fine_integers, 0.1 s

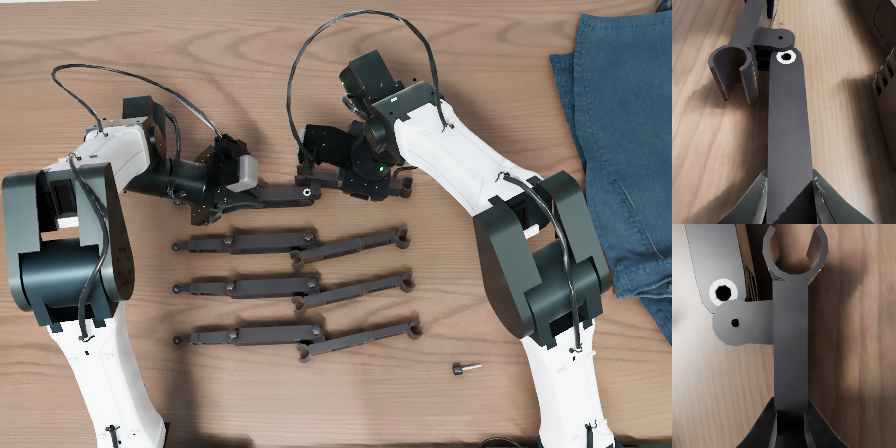R 411 15 32, 5 36 -93, 99 -15 -1, 11. L 392 149 25, 1 -81 -59, -100 -2 1, 19. Camera 30 19 907, 34 1 -94, -2 -100 -2
41105,1488,3245,-21737,-18656,-4078,1072,39244,14865,2496,16756,-16360,8470,1933

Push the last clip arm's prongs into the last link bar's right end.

40887,203,2829,-22124,-18799,-3761,0,39243,14872,2490,16757,-16361,8469,1145
